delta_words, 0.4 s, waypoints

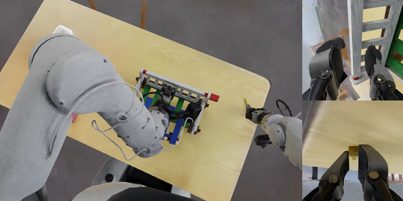R 428 905 177, -6 88 47, -99 1 -15, 11. L 67 740 223, 31 59 75, -23 81 -54, 25. Camera 920, 0 97 24, 100 0 0

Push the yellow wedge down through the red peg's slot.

R left 1 up 19 close 11 L right 0 tipaway 0 close 1
